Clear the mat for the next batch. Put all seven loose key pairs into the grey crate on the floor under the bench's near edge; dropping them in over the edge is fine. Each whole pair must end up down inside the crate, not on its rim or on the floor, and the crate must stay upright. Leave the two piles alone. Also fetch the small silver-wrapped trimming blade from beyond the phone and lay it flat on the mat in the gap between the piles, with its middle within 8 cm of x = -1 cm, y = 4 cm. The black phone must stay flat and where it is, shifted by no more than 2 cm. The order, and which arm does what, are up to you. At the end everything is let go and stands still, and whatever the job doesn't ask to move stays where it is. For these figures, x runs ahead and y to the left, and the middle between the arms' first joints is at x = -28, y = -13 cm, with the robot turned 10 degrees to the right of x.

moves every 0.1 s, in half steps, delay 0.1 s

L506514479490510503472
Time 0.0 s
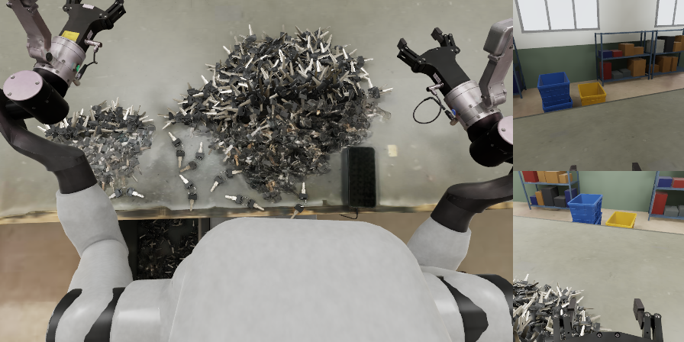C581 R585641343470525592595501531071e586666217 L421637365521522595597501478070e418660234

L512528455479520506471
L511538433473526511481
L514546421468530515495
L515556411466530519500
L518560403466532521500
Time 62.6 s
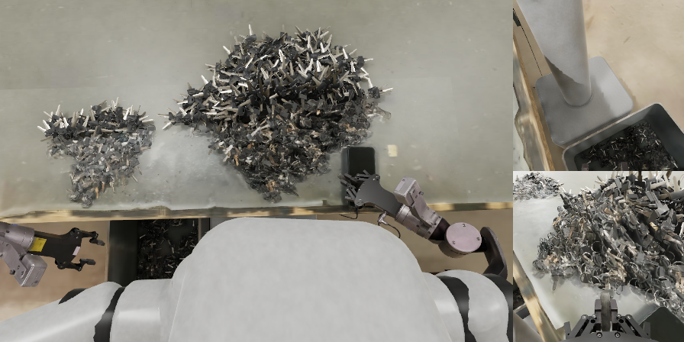C581 R548683274422541547552502585010e602628170 L402686231558578476461500408042e386577198

R360484490500448498491
R358486490500446496491
R358486492501446492491
R360486496503448488491
R357482500507452487491
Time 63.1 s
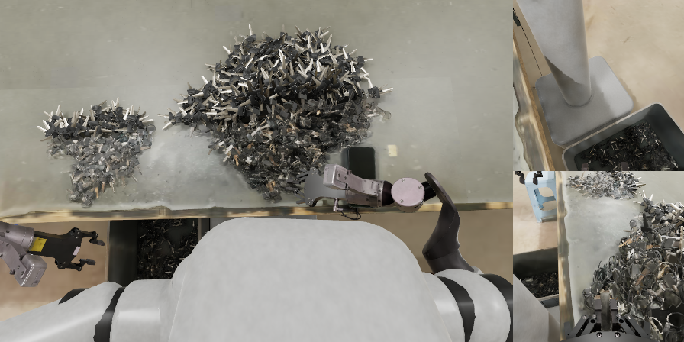C581 R513682270413548506509505599010e609645199 L402686231558578476461500408042e386577198

R359484506510454485491
R358486514509452487491
R359488520509452489491
R361502524511452487491e394506699
R363514525513452487491e385476688
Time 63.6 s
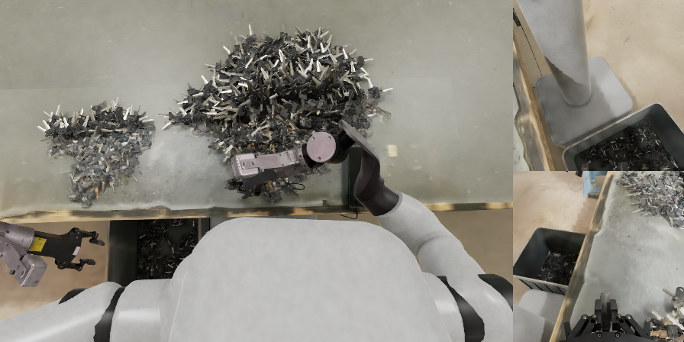C581 R481682271423559476472502596010e593661237 L402686231558578476461500408042e386577198

R389536527515450487491
R409550523515450489491
R442558520511452487491
R464554515508452485491e407430585
R485532513505474490491e452448556
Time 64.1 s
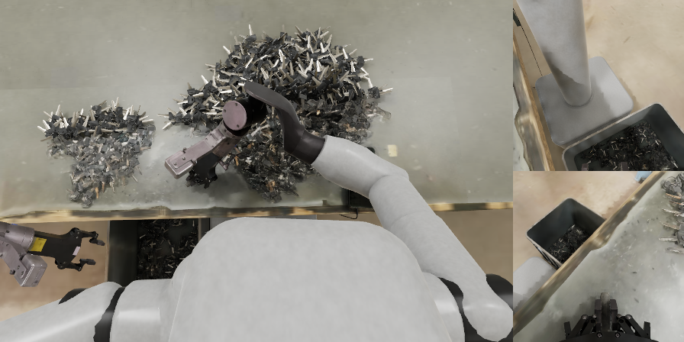C581 R456695274449569449430500571010e565652269 L402686231558578476461500408042e386577198

R500512516507492495491
R503502506
hold
hold
hold
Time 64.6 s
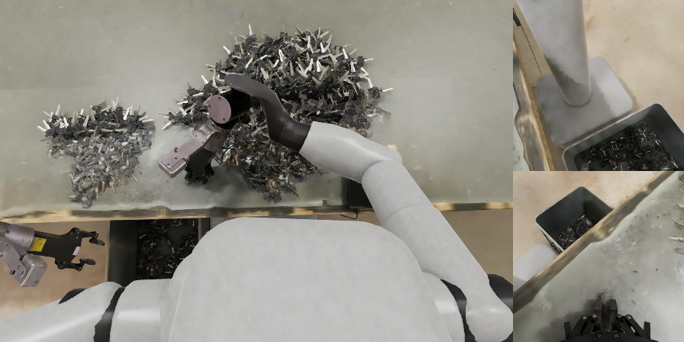C581 R456696276452572450427500569010e560647275 L402686231558578476461500408042e386577198

R500506500
R500514500
R500512500500502500515
R500506500500502502515e507492509
R500502500500500502512e505490511
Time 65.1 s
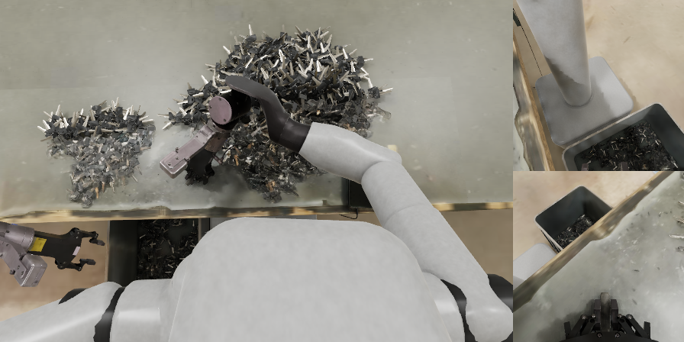C581 R456698275451571449428500569022e560647275 L402686231558578476461500408042e386577198

R504502504
hold
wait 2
R500484500
R500468500
R509446511
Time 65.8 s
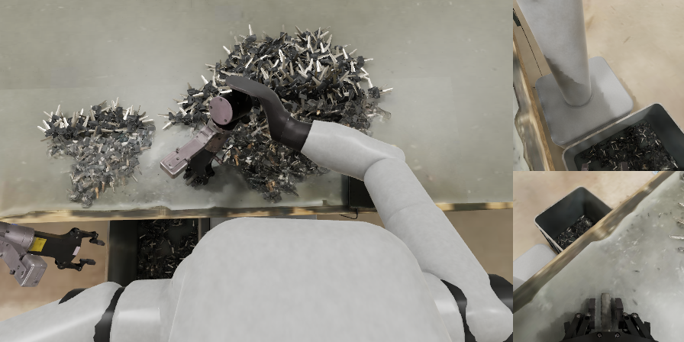C581 R456695276452572450427500569024e562644277 L402686231558578476461500408042e386577198

R520432524e528452539
R525434533e534442544
R530448539
R518472522
R505490507
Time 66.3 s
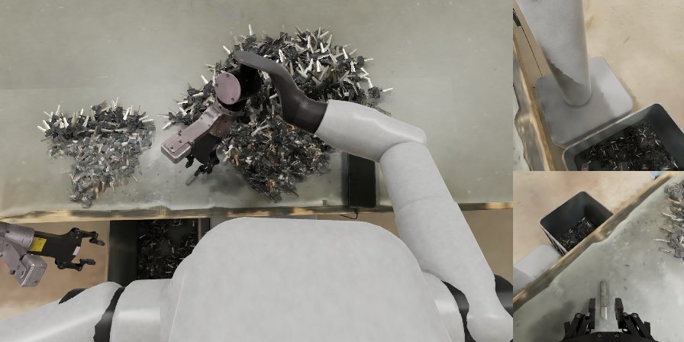C581 R462682282452572450427499569024e567637283 L402686231558578476461500408042e386577198

hold
hold
hold
hold
hold
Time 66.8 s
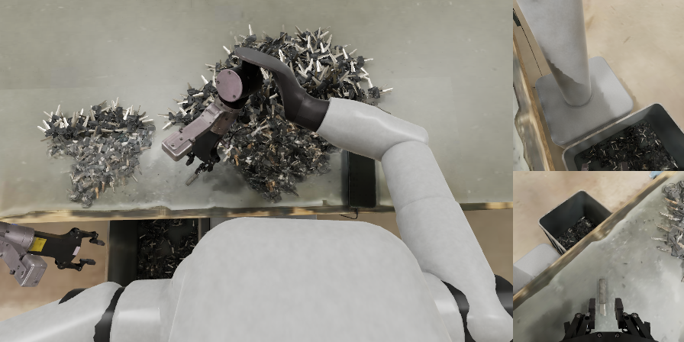C581 R462682282452572450427499569024e567636283 L402686231558578476461500408042e386577198

hold
hold
hold
hold
hold
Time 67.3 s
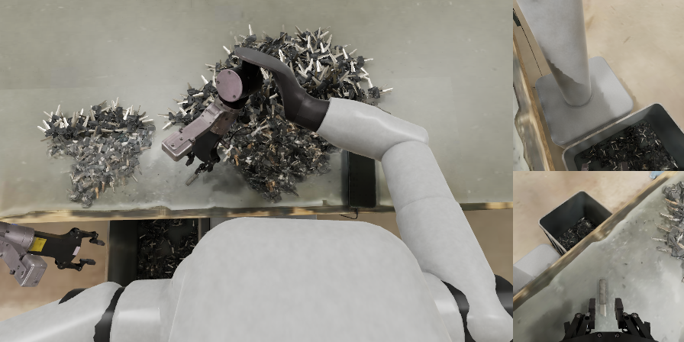C581 R462682282452572450427499569024e567636283 L402686231558578476461500408042e386577198

hold
hold
hold
hold
hold
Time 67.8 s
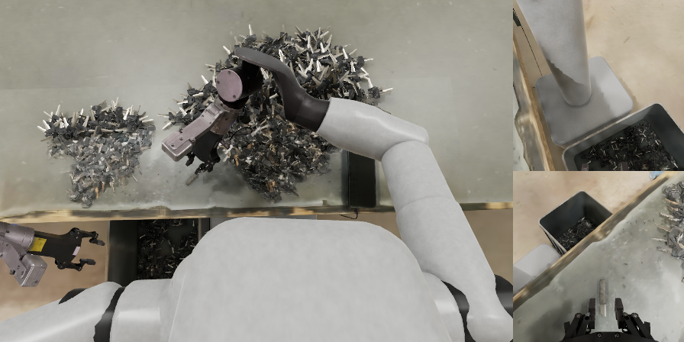C581 R462682282452572450427499569024e567636283 L402686231558578476461500408042e386577198

done
